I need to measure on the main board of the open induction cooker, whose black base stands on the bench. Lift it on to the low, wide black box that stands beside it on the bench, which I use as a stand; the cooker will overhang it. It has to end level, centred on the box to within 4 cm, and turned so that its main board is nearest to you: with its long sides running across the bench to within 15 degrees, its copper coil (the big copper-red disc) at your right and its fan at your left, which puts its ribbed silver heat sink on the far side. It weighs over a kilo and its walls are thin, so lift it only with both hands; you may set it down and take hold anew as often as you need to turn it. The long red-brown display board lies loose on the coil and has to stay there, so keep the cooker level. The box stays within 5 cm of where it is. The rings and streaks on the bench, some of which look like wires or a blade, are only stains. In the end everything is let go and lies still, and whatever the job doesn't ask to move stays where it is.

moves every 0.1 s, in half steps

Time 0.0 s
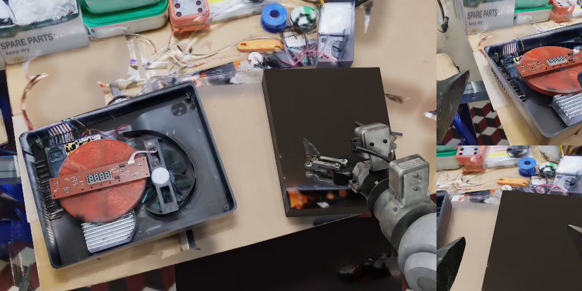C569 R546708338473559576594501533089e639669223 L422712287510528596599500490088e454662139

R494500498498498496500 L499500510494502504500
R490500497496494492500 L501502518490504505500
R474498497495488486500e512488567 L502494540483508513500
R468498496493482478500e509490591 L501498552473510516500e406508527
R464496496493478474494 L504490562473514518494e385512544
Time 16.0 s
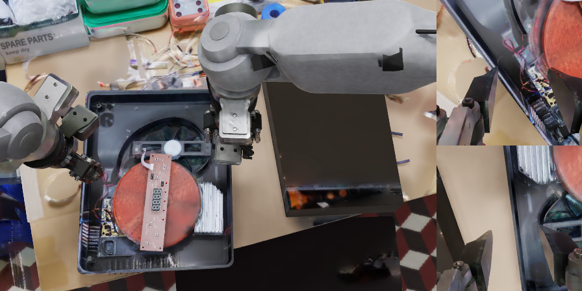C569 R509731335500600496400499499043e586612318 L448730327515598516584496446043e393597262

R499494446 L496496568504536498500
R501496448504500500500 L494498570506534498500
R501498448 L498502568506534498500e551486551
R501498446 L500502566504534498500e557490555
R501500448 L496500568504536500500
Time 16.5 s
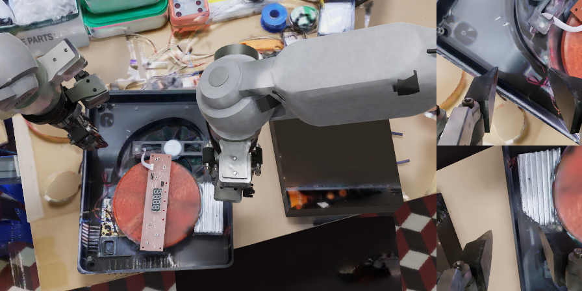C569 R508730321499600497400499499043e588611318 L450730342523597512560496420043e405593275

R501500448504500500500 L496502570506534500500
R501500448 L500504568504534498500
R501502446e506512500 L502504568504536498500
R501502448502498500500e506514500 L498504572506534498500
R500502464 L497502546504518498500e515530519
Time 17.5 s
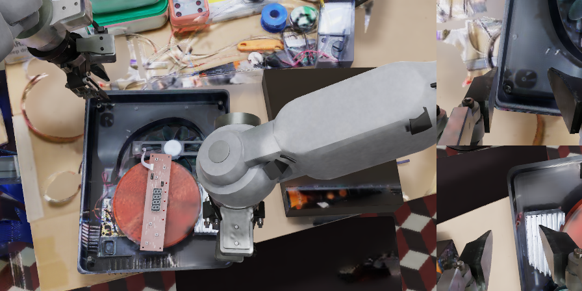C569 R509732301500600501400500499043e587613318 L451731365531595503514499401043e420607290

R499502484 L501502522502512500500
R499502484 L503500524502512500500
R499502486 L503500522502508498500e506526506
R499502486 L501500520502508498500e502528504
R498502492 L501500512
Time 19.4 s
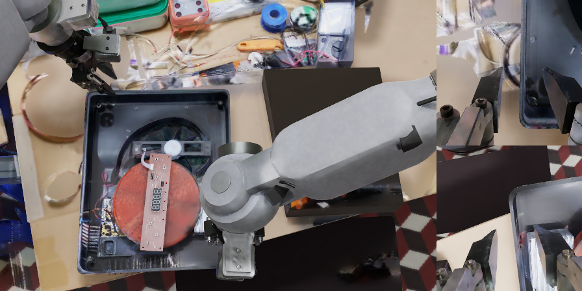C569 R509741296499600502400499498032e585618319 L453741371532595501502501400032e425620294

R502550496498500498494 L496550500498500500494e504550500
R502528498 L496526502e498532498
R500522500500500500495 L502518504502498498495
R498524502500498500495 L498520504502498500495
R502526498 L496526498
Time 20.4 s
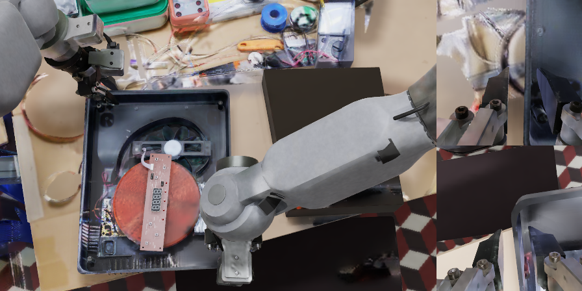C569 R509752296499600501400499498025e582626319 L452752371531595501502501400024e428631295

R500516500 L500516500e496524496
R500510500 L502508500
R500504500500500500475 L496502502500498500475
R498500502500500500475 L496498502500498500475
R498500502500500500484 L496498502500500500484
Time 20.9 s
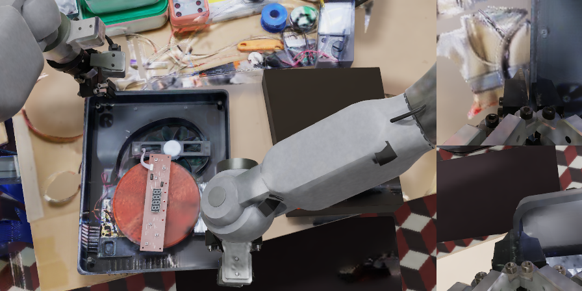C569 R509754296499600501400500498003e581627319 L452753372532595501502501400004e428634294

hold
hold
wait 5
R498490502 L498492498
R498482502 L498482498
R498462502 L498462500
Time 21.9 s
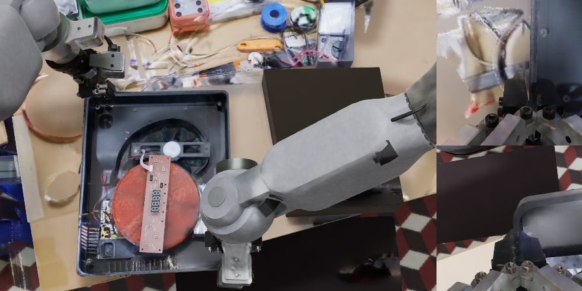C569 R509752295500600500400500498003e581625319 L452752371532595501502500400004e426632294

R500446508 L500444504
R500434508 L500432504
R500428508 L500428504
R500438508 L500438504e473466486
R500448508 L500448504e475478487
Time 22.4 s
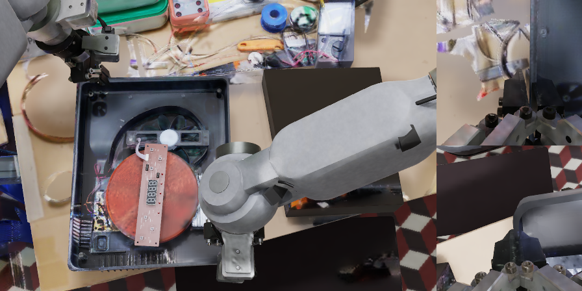C569 R509738295499600501400499498003e585618319 L452738371531595500502500400004e422623292

R500470506 L504470504
R500486506 L502486504
R500494506 L500494504
R500494506 L500494504
R500494506 L500494504
R500494506 L500494504
R498496506 L500494504
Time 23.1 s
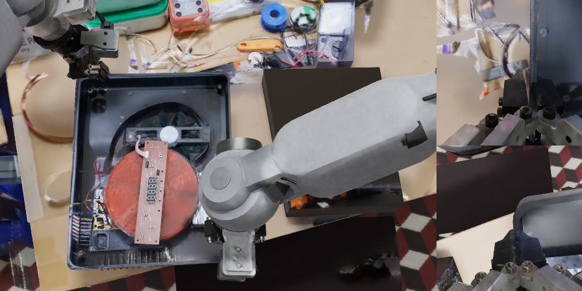C569 R510736295500600501400500498003e586616319 L452735371532595501502500400004e420622292

R498496504
hold
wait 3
R504496504 L500498498500498500496
R510494509502496500497 L500494498500496500496
R523490515502492500497 L502490496500492500496
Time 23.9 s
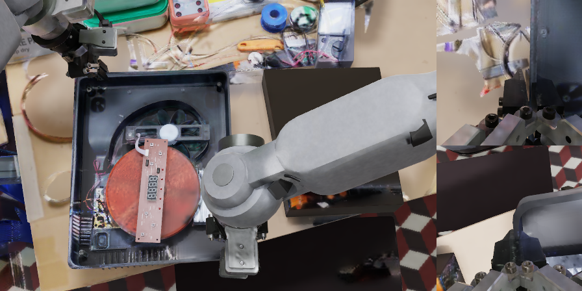C569 R511734297499600501400499496003e588614318 L452734371532595502504500400004e419621291

R537488522500488500497 L504488494500488500496
R550490531500484500497 L509490490500482500496
R560494537500480500497 L509492488500480500496
R539496522500488500497 L509496490500488500496
R539498522500488500497 L511498489500488500496
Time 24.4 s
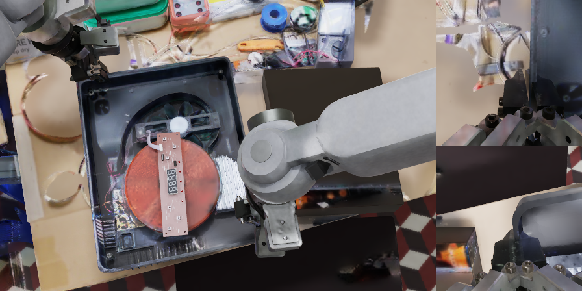C569 R521732303499600501401499484004e598610314 L453732370531595506517500401004e415617288

R550502533500480500497 L511500485500482500496
R543502526500488500497 L511500489500488498496
R541500526500488500497 L513498489500488498496
R550502537500480500497 L513498485500480500496
R540502528500488500497 L513498489502486500496e479504483
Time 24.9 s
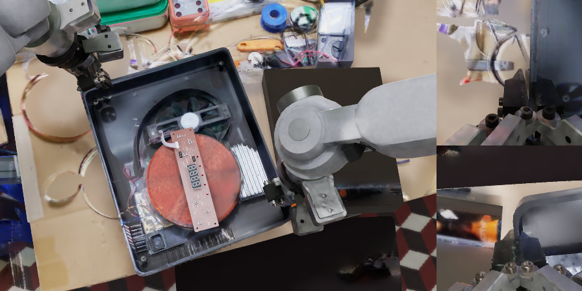C569 R532732312498600501406499467003e609607309 L454732366529595511533500406004e409615284

R539502526500488500497e535504480 L515498487502488500496e479504483
R550502537500480498497 L517502481500480498496
R537502526498488500497 L513502485500488498496
R535502526498488500497 L515500483500488500496
R546502539500480500497 L517500479500480500496
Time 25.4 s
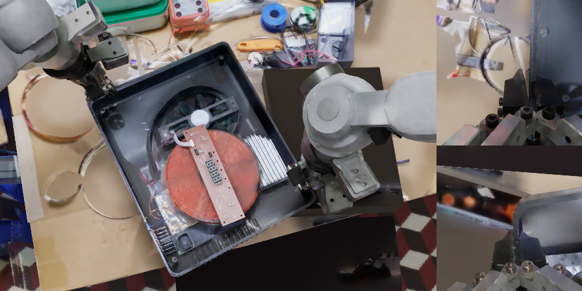C569 R542732321498600501412499453003e616606304 L457732363527595515547500412004e405616280

R555502549500478498497 L525498475500478500496
R553502547500478500497 L526500471500478500496e491484489
R551502547498478500497e501462490 L528500472500478498496e494480492
R548502543498480500497e466420506 L526498469500480500496
R551498551500478496497 L530500468500478500496
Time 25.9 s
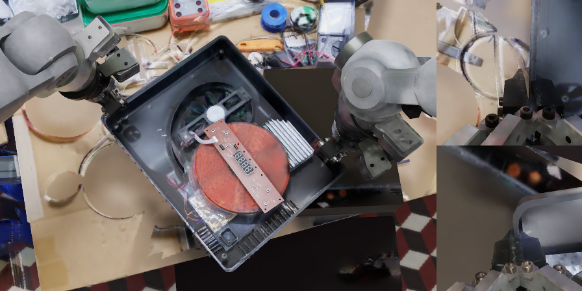C569 R554733333497600501424498436003e618599302 L462732357524595521565501424004e401614277

R553498553500476496497 L534500468500478500496
R549500551500476498497e466456506 L536500466500478500496e500486500
R545500549500478498497e470466506 L536500466500480500496e506480504
R543498549500478498497 L536498468500480500496
R541500550498478498497 L540500466500480500496
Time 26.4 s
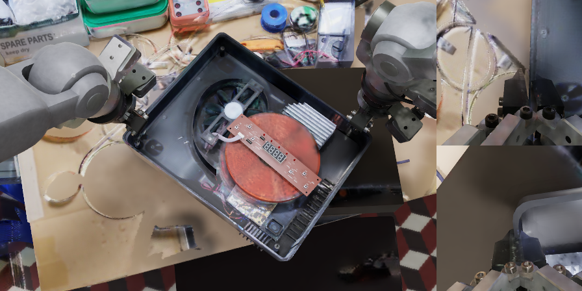C569 R565732347498600501440499420003e611591303 L470732349519595525580500441004e401613276

R537502550498478498497e455476515 L540500466500480500496e513488511
R535504550500478498497e441472521 L542500466500478500496e521476517
R537500550500476496497 L546498465500480502496
R535498548500476498497 L548498465500480502496
R531502548500478498497 L550498465502480500496
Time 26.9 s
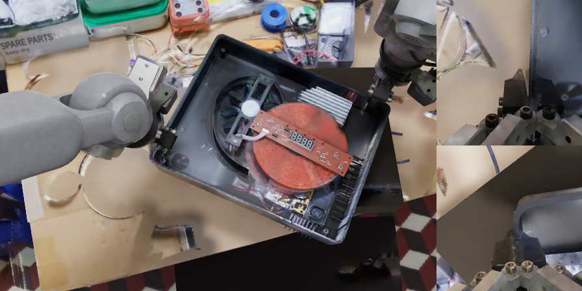C569 R573732360498600501459500409003e602588306 L480732341512595529592500460004e405612280

R530504544498478498497e455500519 L550500465502480500496e533486526
R528504544498476498497e455504521 L552500465500480500496e538488530
R529504546498476498497 L554498467500480500496
R526504544498478498497 L556498467500478500496
R526504542500478498497 L558500465500480500496
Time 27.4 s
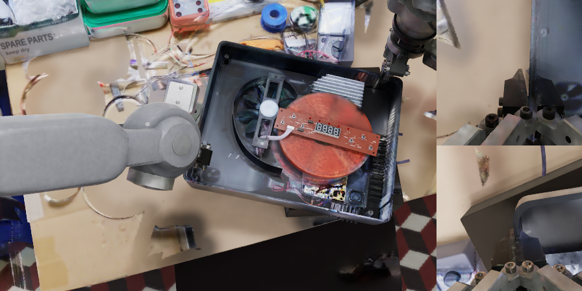C569 R579732372497600500479499402004e595590310 L492732334506595531598500481004e413613286

R522504541500476498497 L560500467500480500496
R520504541498476498497 L562500467500478500496
R520504541498476498497 L564500468500478500496e539556526
R518506539500478498497 L564500470500480500496e539566522
R516508533500480498497 L564504470498480498496
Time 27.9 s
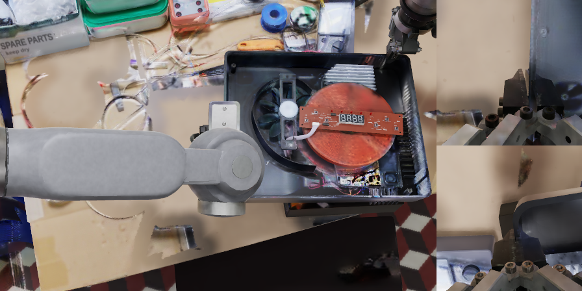C569 R583732382497600500501500400004e592596314 L506732326499595532600501502004e423623293

R515508527498482498497 L556504475500484498496
R509506519498488498497 L535502486500492500496
R505508514500490498497 L529504490500494500496e520538505
R505510514500490498497 L529504490500492500496e522542505
R505508510500494498497 L527506487498494498496
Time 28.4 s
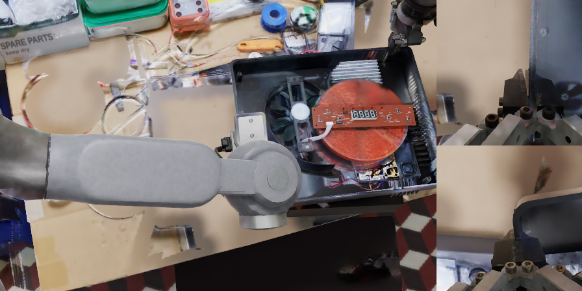C569 R585734387498600499511499401003e590601315 L514734323496595531599500512004e430630296

R504512506500496498497 L518508493500496500496
R502514506 L514510495
R502512504 L512508495
R500512502 L506508496
R500514502 L506512498
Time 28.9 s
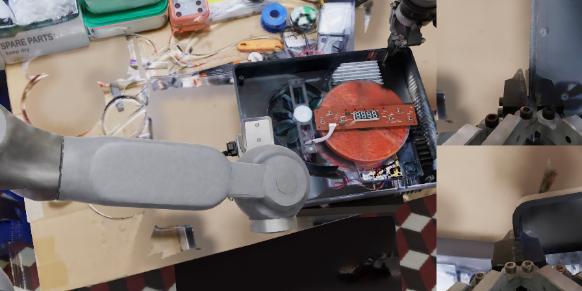C569 R585736388498600499512499401004e589603316 L515736323495595531599501514004e433632297

R500514500 L506512496
R498514500 L504510496
R498512502 L504510496e500518498
R498510502 L504506498e500516498
R498508502 L504504498
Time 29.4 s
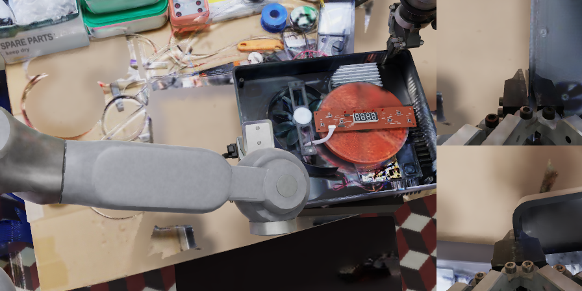C569 R585738388498600499512499401004e589605317 L516738323495595531599501514004e433635296

R498508502 L504504498
R498508502 L504504498
R498508502 L504504498
R498508502 L504504498
R498508502 L504504498
R498508502 L504504498
R498508502500498498537 L504504498500500500536
R498508502500498498537 L504504498500500500536
R498508498500498500530 L502504494498500500529
R502508492498500500512 L500504494498500500512
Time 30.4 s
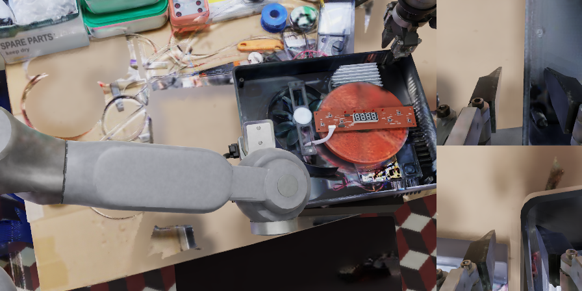C569 R584738389498600500513500401038e588605317 L516738323496595531599500514037e433635296

R504506492 L498502496
R504502496
hold
hold
R500486498500500500505 L498488500500500500505
R500472500500500500505 L498472500500500500505
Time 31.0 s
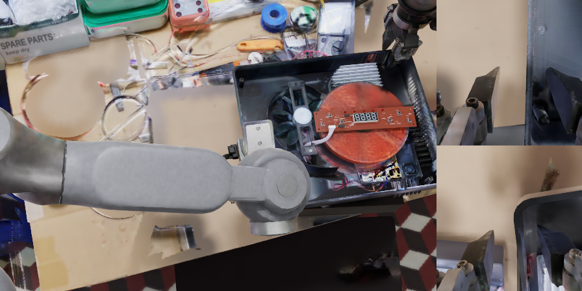C569 R585737388499600499513499401041e588604316 L516737322495595531599500514041e433634296

R500444502500500500508 L502444502502500500508
R502424504502500500506 L502426502502500500506
R502410506502500500526 L504414502502502498526
R502406504502500500524 L504410504500502498523
R502424504502500500534 L504426504500500500534
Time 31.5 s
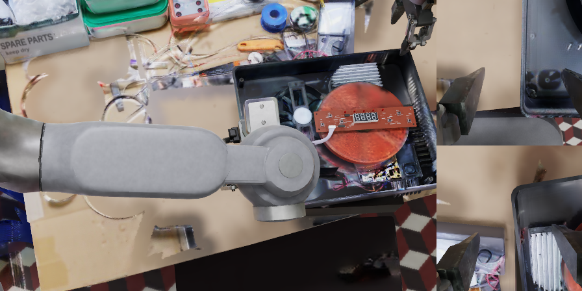C569 R585719388499600499513499401070e590592313 L516719322495595530599501514069e430626296

R502442502500500500523 L504442506502500500523
R502470500500500500514 L502470502502502500515
R502488504 L502488502502502498505
hold
hold
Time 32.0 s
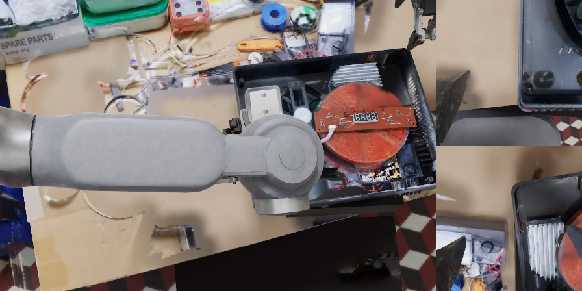C569 R585714388498600499513499401088e591589311 L516713323495595531599500514087e430622296

hold
hold
hold
hold
hold
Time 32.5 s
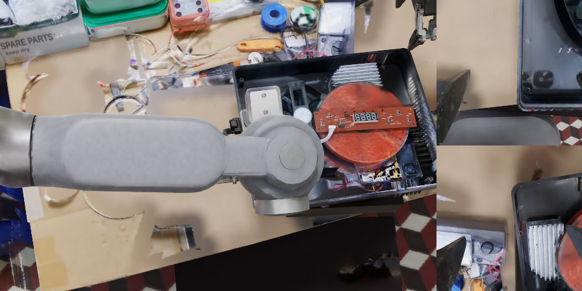C569 R585714388498600499513499401088e591589311 L516713323496595531599500514087e430622296

hold
hold
hold
hold
hold
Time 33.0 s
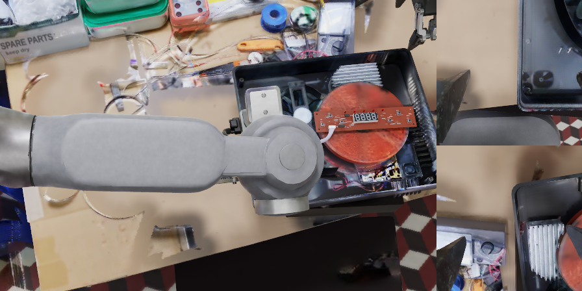C569 R585714388498600499513499401088e591589311 L516713323496595531599500514087e430622296

hold
hold
hold
hold
hold
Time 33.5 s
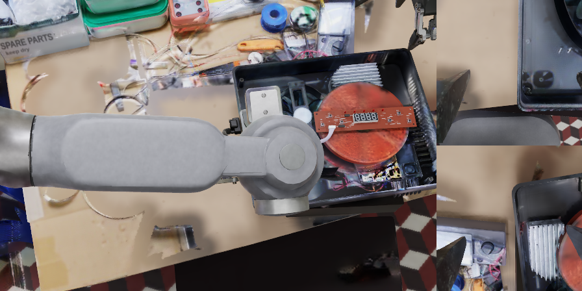C569 R585714388498600499513499401088e591589311 L516713323496595531599500514087e430622296

done
